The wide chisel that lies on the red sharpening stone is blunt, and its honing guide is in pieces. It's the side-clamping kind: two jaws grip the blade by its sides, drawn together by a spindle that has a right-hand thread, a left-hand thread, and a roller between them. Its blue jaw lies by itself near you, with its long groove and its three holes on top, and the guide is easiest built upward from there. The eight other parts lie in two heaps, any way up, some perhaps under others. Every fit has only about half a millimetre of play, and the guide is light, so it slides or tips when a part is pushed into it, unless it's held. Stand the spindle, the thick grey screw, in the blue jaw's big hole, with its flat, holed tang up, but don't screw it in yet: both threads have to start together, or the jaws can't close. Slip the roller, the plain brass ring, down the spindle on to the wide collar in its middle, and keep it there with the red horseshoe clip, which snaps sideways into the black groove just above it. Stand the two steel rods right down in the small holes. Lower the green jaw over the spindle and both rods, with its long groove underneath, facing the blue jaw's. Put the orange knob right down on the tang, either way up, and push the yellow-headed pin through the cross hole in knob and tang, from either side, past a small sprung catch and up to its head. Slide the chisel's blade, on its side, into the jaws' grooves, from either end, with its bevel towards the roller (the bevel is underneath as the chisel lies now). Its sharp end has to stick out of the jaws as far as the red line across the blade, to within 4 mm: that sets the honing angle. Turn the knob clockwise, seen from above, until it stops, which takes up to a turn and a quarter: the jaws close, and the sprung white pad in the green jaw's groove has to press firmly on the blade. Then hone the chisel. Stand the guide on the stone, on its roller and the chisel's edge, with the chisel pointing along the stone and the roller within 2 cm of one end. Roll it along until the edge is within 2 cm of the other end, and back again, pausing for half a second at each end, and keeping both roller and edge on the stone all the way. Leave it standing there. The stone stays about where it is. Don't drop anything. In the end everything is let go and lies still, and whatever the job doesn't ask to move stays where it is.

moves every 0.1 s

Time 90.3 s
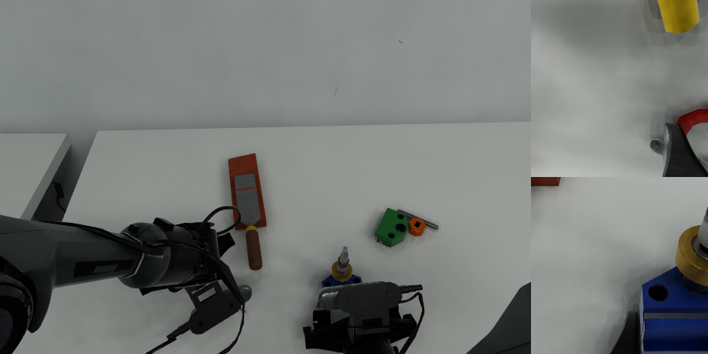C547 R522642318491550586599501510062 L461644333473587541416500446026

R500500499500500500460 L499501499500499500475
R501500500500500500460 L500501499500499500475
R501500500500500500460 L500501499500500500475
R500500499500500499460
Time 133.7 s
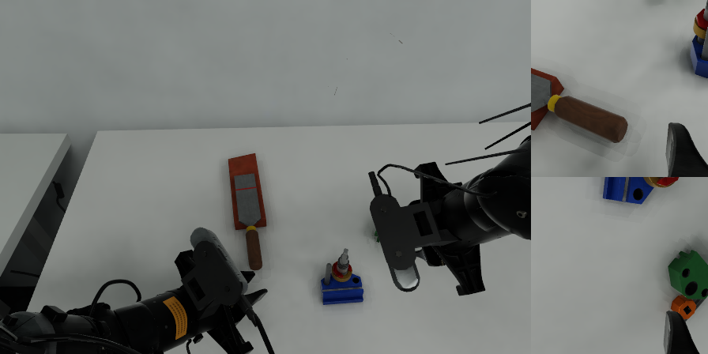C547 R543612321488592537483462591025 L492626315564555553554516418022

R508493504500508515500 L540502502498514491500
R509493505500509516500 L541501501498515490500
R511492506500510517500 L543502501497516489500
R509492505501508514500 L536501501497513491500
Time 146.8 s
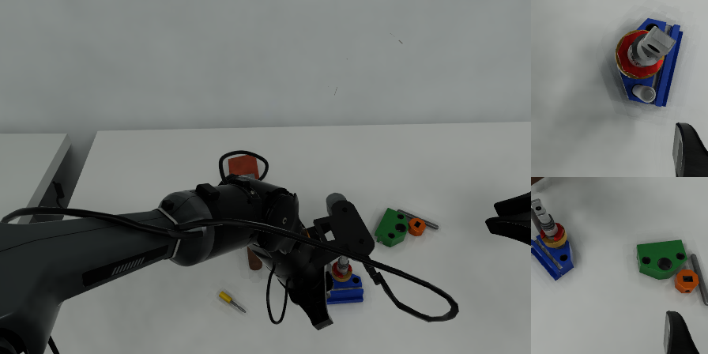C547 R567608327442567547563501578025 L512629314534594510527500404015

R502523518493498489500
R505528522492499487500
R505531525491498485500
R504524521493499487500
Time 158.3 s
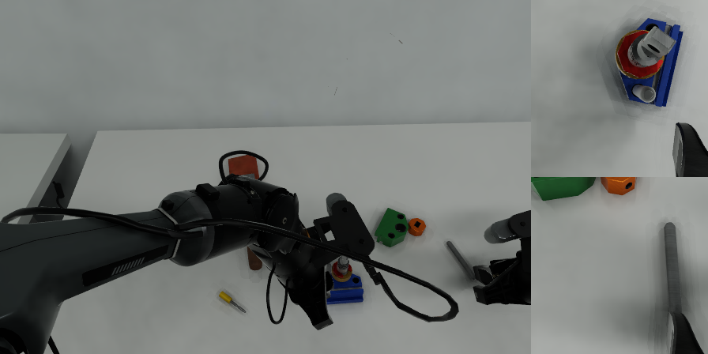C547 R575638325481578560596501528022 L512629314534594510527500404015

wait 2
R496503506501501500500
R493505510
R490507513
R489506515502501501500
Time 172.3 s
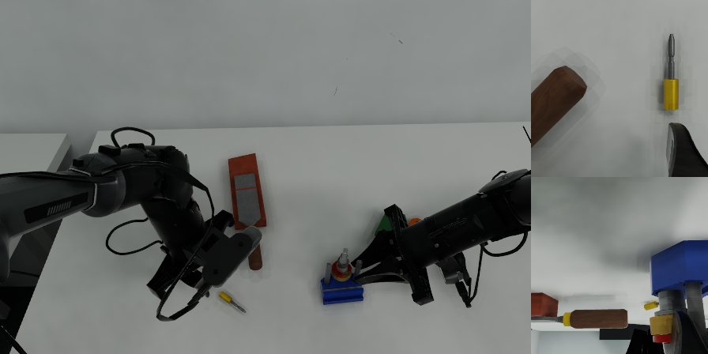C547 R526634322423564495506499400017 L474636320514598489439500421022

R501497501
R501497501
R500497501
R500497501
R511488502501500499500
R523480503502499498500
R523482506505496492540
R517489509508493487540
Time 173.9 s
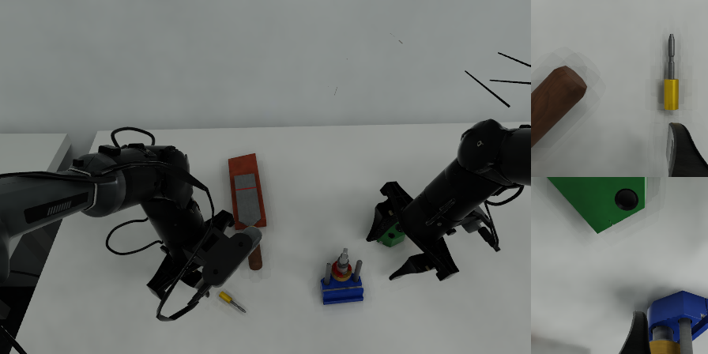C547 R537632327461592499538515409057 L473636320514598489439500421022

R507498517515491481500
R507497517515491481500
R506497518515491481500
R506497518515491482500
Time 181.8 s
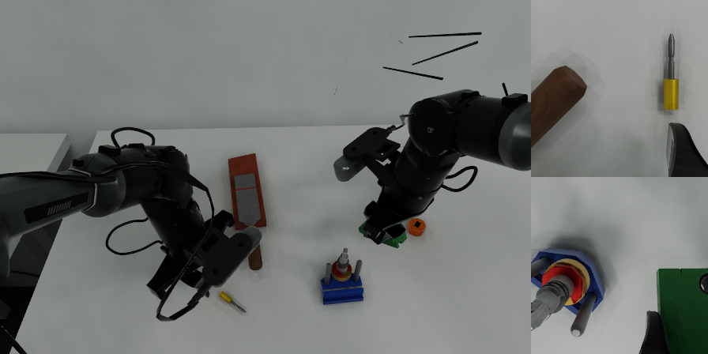C547 R537625335486599509570503571044 L473636320514598489439500421022

R488483496501476511490
R488482496502476511490
R488482496503476512490
R488482496503477513490
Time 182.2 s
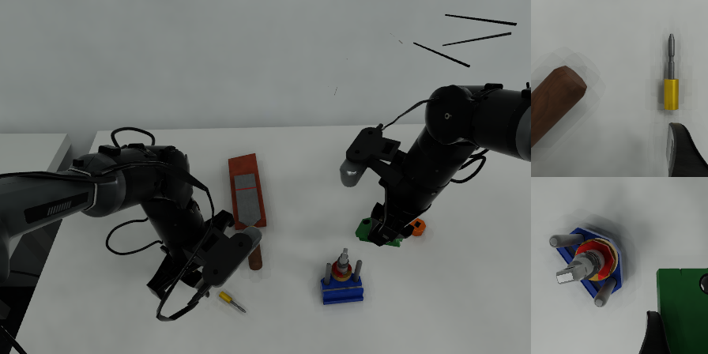C547 R535623334474597504549510587044 L473636320514598489439500421022

R487482496504477514490
R488483495505477514490
R488483495506477514490
R488484493507478514490
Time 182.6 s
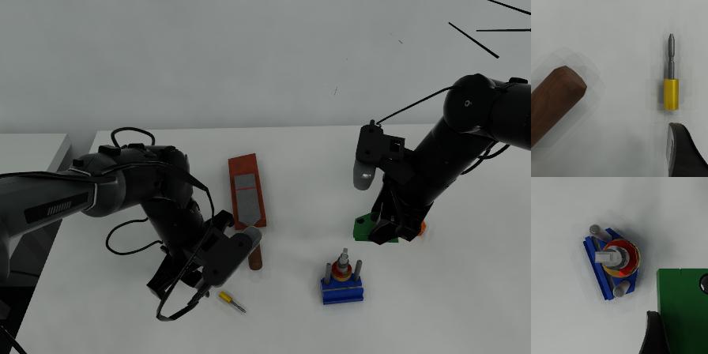C547 R533620333462592500525511596044 L473636320514598489439500421022

R488484492507479515490
R488484492507479515490
R489484493509479515490
R489484493510480516490
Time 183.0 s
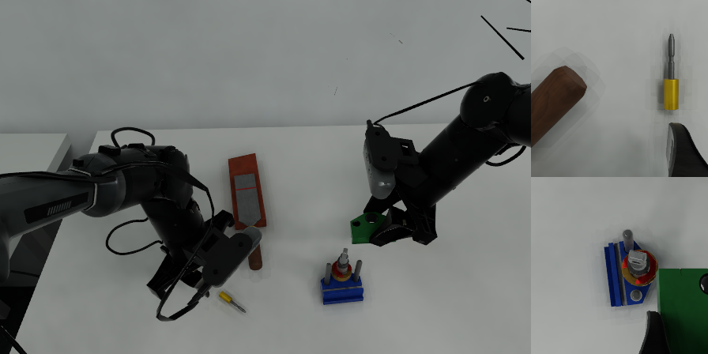C547 R531618331450586496502505600044 L473636320514598489439500421022

R491486495507486512490
R492488497504492508490
R494490498502497504490
R495491499501499503490
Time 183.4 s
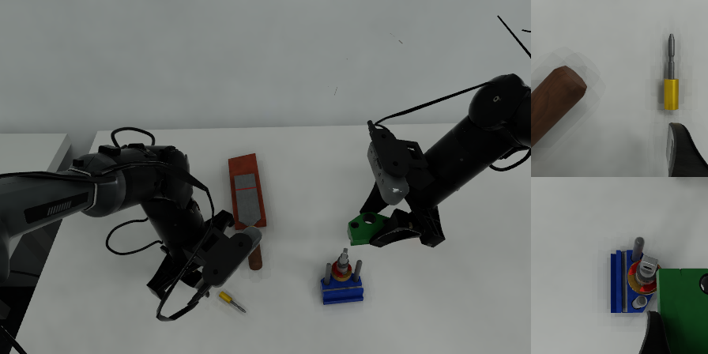C547 R530617330445584495493501600044 L473636320514598489439500421022

R495491499501499503490
R495491499501499503490
R496492500
R497494500
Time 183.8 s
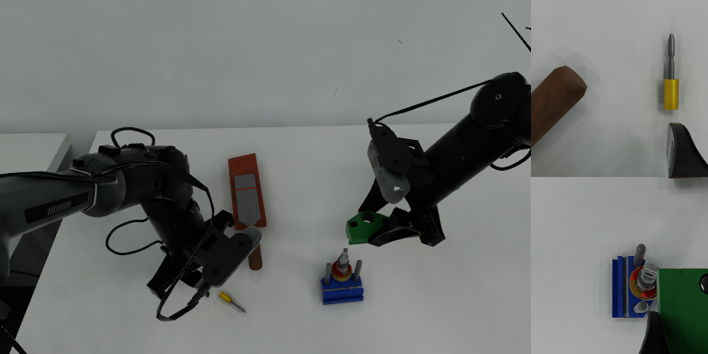C547 R529615329444582495492501600044 L473636320514598489439500421022

R498496501
R499498501
R499499501
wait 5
R498500499
R495500497
R494500496
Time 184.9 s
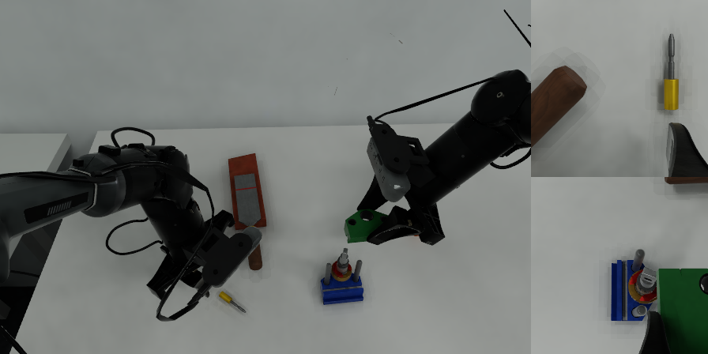C547 R528614329443582495491500600044 L473636320514598489439500421022

R493501494
R494502493
R495504493
R495505492
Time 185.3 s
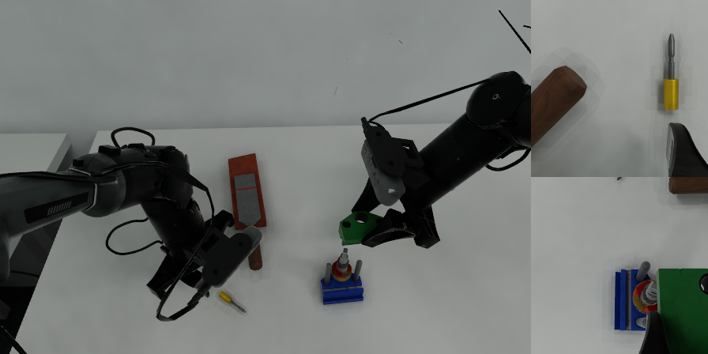C547 R526614328443582496491499600044 L473636320514598489439500421022

R495505492
R495504492
R495504492
R495504492
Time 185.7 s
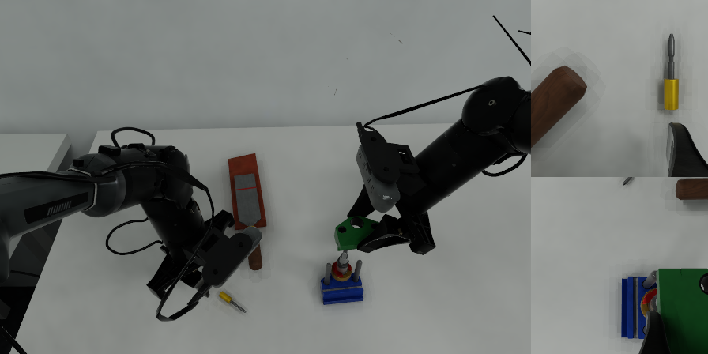C547 R525614326443582496491499600044 L473636320514598489439500421022

R495504492
R495504492
R495504492
R495505492
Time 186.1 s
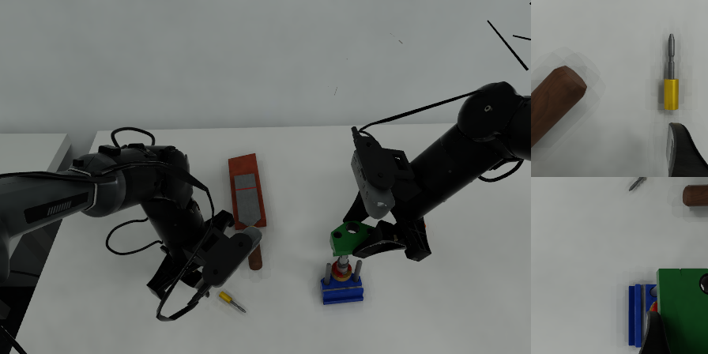C547 R523614324443582495491499600044 L473636320514598489439500421022

R495505492
R495505492
R495504492
R497506494
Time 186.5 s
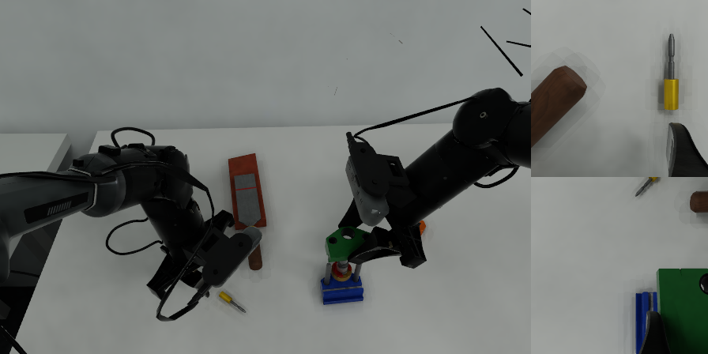C547 R521614322443582495491499600044 L473636320514598489439500421022

R499509496
R500509498
R501507498
R501506498
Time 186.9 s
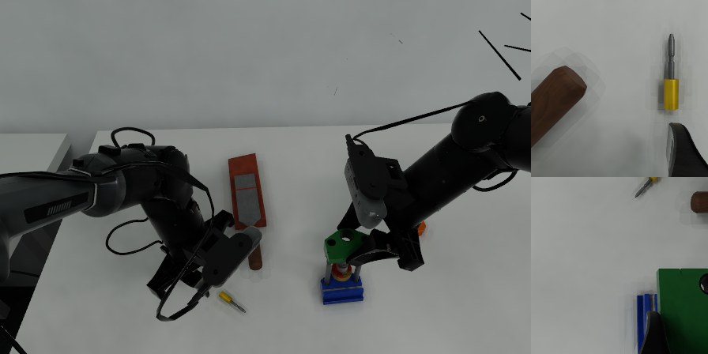C547 R521615322443582496492499600044 L473636320514598489439500421022

R501506498
R501506498
R501506498
R500508498
R500510499
R500509499
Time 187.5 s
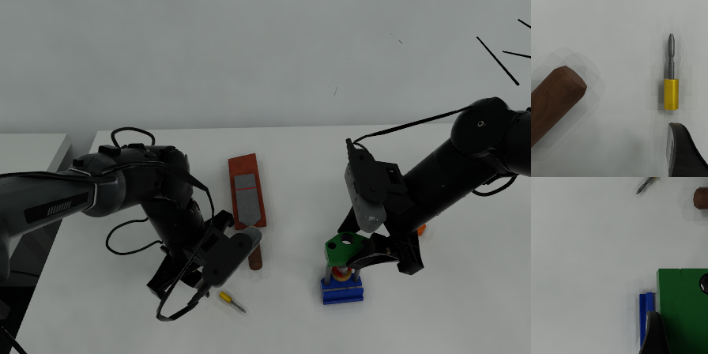C547 R521616321443582496492499600044 L473636320514598489439500421022

R500511500
R501512501
R501511501
R501511501
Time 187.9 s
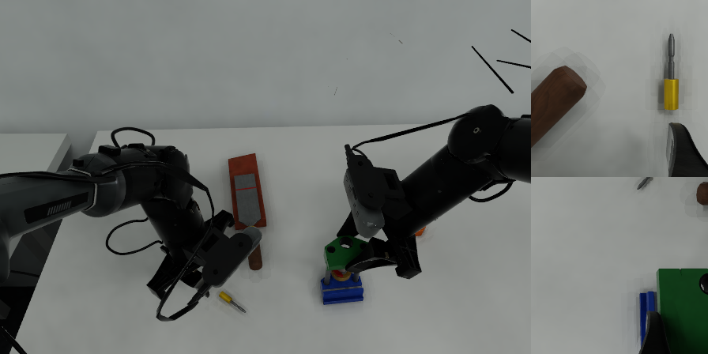C547 R521618321443582496492499600044 L473636320514598489439500421022

R501511501
R501511501
R501511500
R501511500
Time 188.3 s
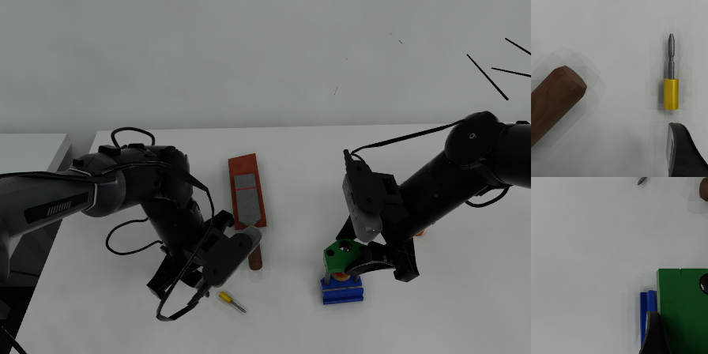C547 R521621321443582496492499600044 L473636320514598489439500421022

R501511500
R500510500
R500510500
R501511501
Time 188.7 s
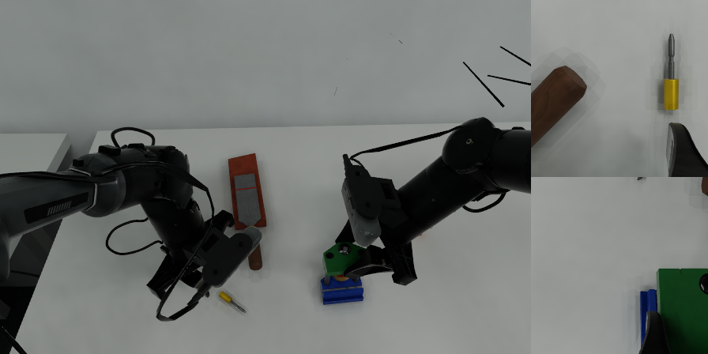C547 R521623322443582496492499600044 L473636320514598489439500421022

R501512501
R501512500
R501512500
R501512500
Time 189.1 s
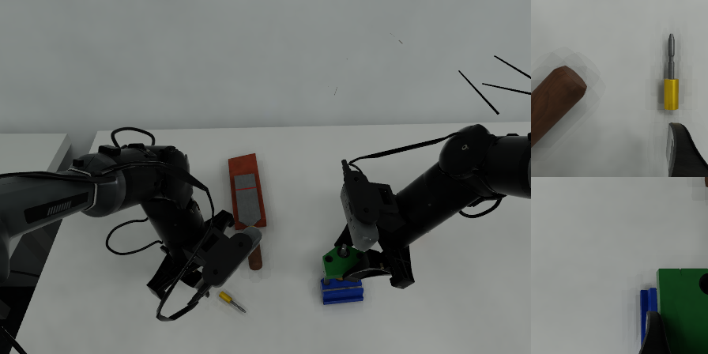C547 R521626322443582496492499600044 L473636320514598489439500421022

R501509500
R501507500
R501505500
R501504500
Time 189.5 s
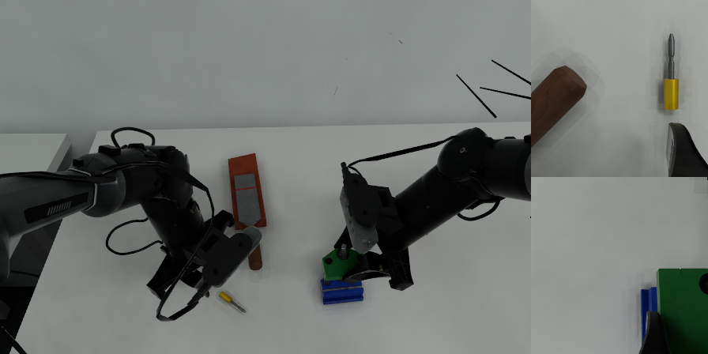C547 R521626322443582496492499600044 L473636320514598489439500421022

R501504500
R501504500
R501504500
R501504500
R501504500
R501504500
R501503500500500499514 L494497499502492498500
R501503499500500499511 L489495499503484495500
R501503499500500499509 L485492498505478493500
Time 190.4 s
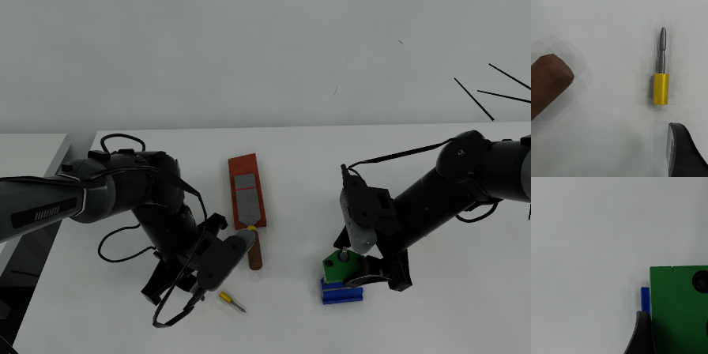C547 R521628322443582496493500600054 L471636319516598492445502416022

L485490500505475492500
R505482499 L485489500506474491500
R509468499 L485490500505474491500
R515465503502496497500 L485490500506474491500
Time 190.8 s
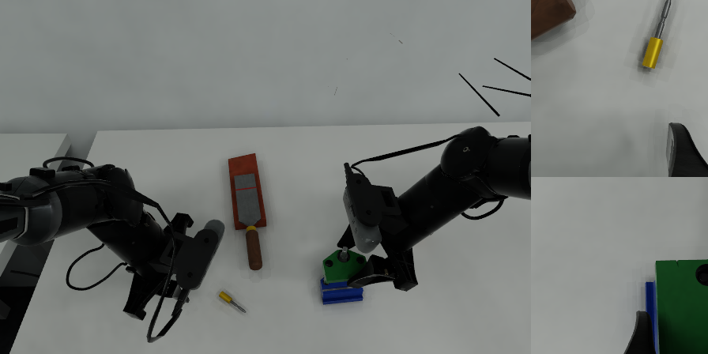C547 R522625321444583495492500600054 L465634318525597502470509405022

R519468510504494493500 L485489501506474492500
R522483515507490488500 L484489501506474492500
R523495517509487484500 L484489501505474492500
R523502519510486483486 L484489501505474491500
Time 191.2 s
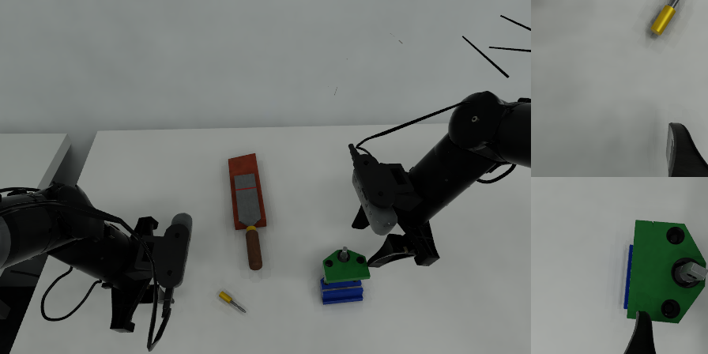C547 R529621326456590496480495598051 L459631316530595513497515401022

R523507520510486482486 L483489501505474491500
R523508520510485482493 L483490501506474491500
R522508521511485482500 L483490501506474492500
R522508522511485482500 L483489501506474492500
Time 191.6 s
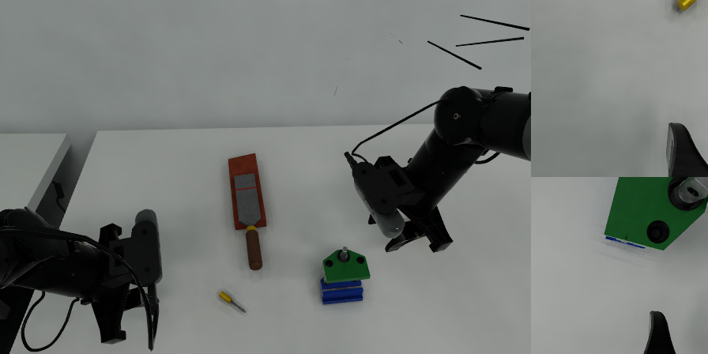C547 R537625332475597500464491593041 L453629315532591526524519405022

R522507522511485482500 L482489501506474492500
R521507523511485482500 L481489501506474492500
R521506524512485482500 L481489500505474492500
R521506525512484482500 L481489500505474492500
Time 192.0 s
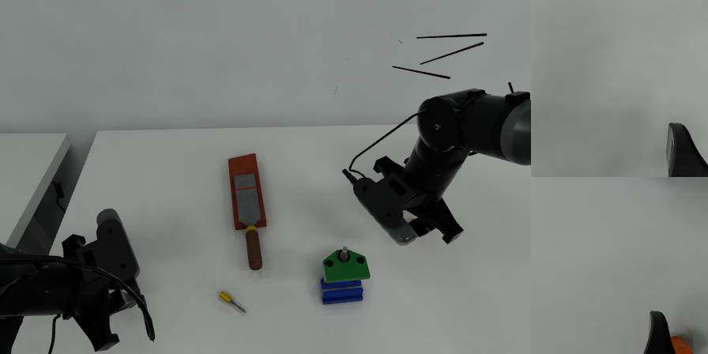C547 R544629338494600506448492585041 L447626314530587539550521416022

R521506525512484482500 L481489500505474491500
R520505526512485482500 L480490500506474492500
R520505526512485482500 L480490501506474492500
R520505526512485482500 L480490500506473492500
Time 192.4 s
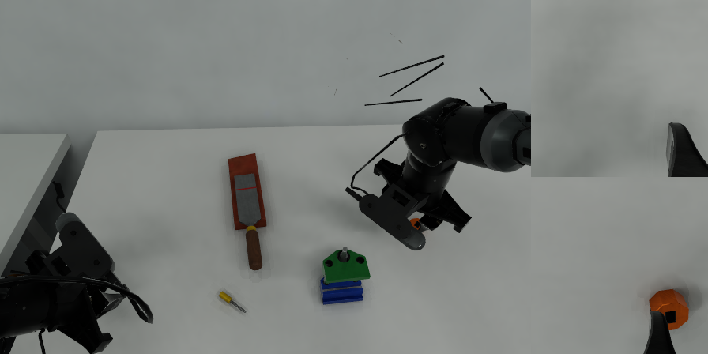C547 R551632345512598517432495573041 L441624313524583550572520433022

R520506525512485482500 L479489500506473492500
R514504516508490488500 L479489500505473492500
R507501509505495494500 L479489500505474492500
R501498504502498498500 L479490499505474491500
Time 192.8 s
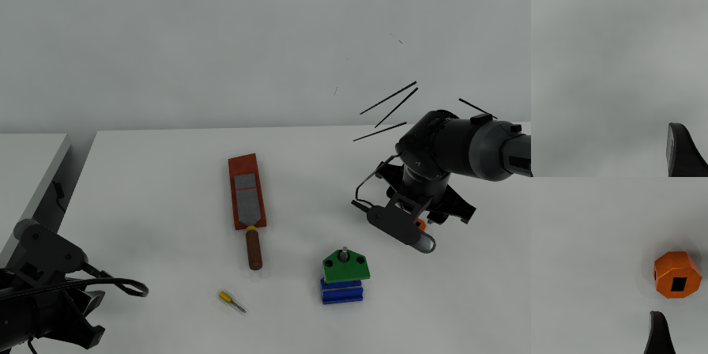C547 R556634349521594526425499566041 L435622312516579559588516456022

R499497502 L479490498506474491500
R499497501 L479490498506474492500
R499497502 L479490499506474492500
R500497501 L484492500504481495500
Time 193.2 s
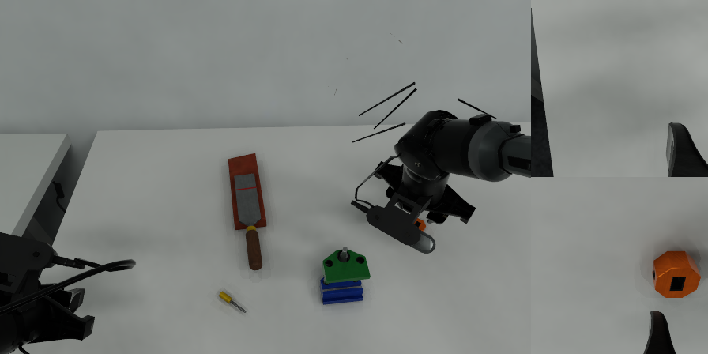C547 R555634349522594526424499565041 L429620311505575566598509481022

R500498501 L485492499504483496500
R500498501 L486493499504485496500
R500498501 L487493499504485496500
R499498501 L490494500503489497500
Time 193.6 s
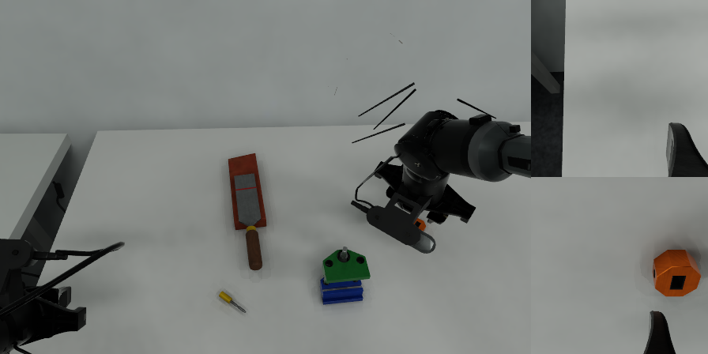C547 R555634350522594527424499565041 L426619310498573568600505497022

R499498501 L490494500503490498500
L490494499503490498500
R500498501 L489493500503489498500
R500498501 L489493500503488498500
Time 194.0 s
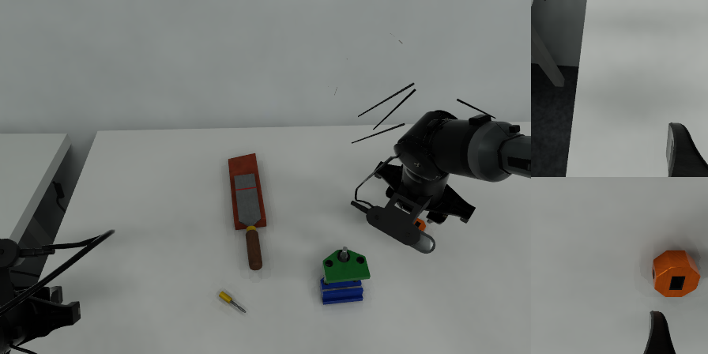C547 R555634350522594527424499565041 L423618309494573568600502508022

L491494501503492499500
L494494501503495500500
L497495502503498500500
L498495502
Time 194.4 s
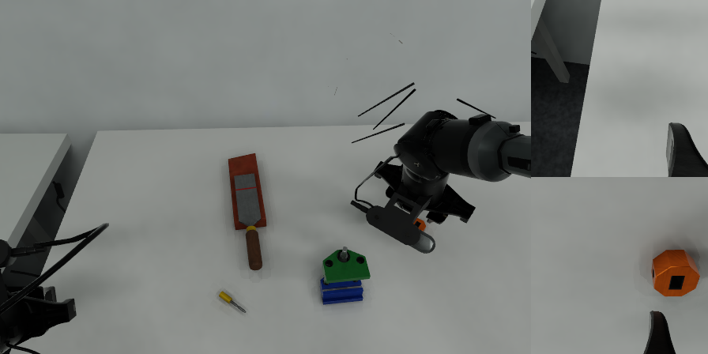C547 R555634350522594527424499565041 L422618309491572568599501513022

L498496502
L498495502
L498496502
L499498501
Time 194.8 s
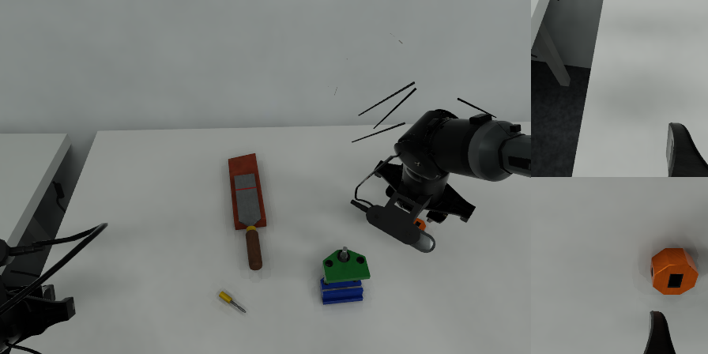C547 R555633350522594527424499565041 L422617309490571569599501513022

hold
hold
hold
hold
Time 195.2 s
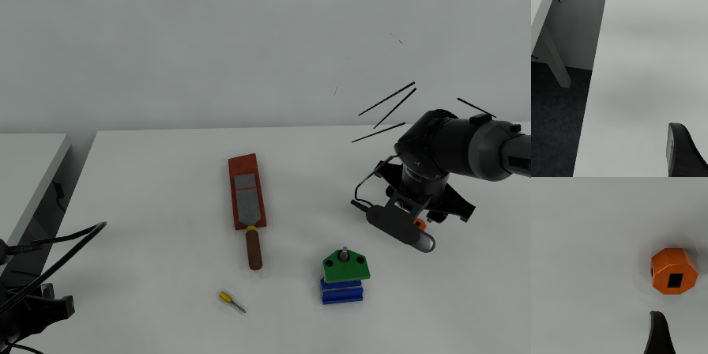C547 R555633350522594527424499565041 L421617310490571570599501514022

R501509498
R503515496
R504520495
R505522493
R505518494
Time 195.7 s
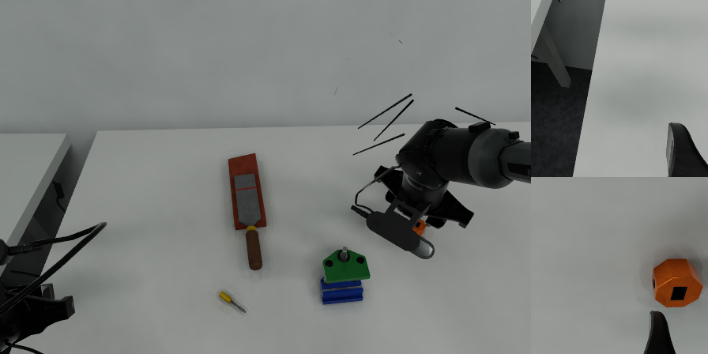C547 R555636349521593529424497565041 L421617309490571570599501514022

R505518495
R505518496
R505519497
R506519497
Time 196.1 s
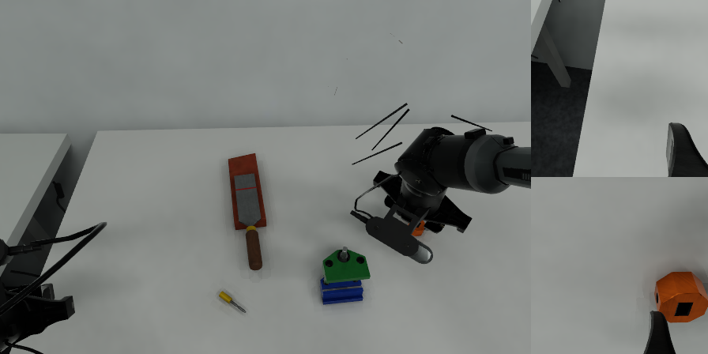C547 R555639349521593529424497564040 L421617309490571570599501514022

R506519497
R506518497
R505515496
R505512495
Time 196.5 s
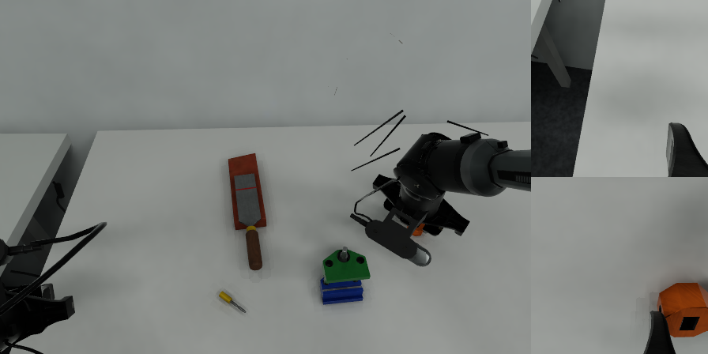C547 R556641350521593529424497564040 L421617309490571570599501514022

R505510495
R505510495
R505510495
R504509496
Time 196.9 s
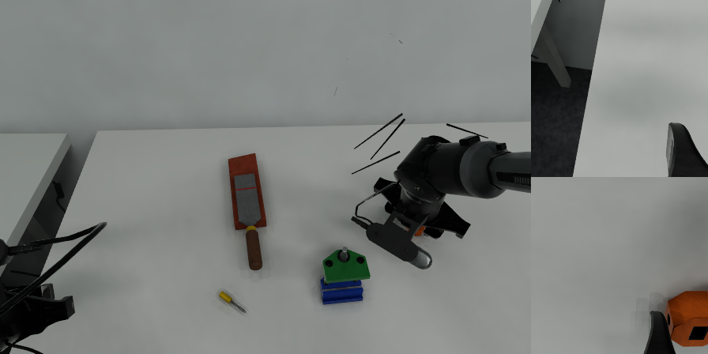C547 R556643349521594528424498565040 L421617309490571570599501514022

R503505498
R501502499
hold
R500500500500501500460
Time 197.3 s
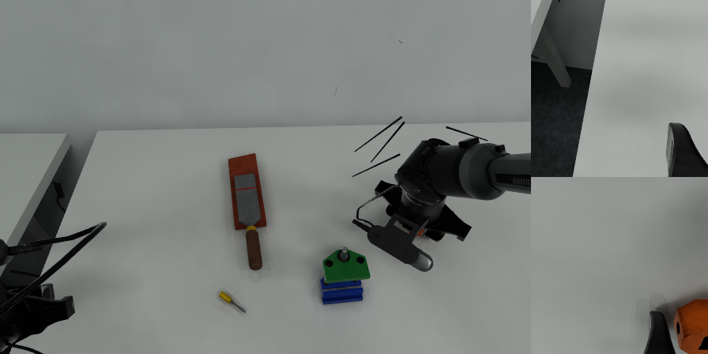C547 R557644349522594527424499565033 L421617309490571570599501514022

R500500500500501500460
R500500500500501500475
R500500500500500500475
R500500500500500500475
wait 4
R499485499
R499471498
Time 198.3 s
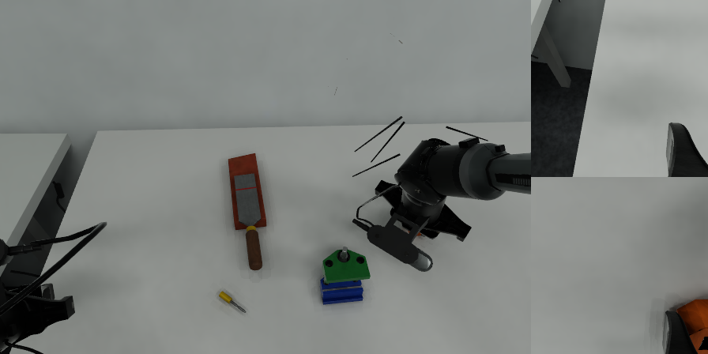C547 R557643348522594527424499565026 L421617309490571570599501514022

R495452497500499500490
R491438496501498501490
R487432494501496501490
R483431491501495501490
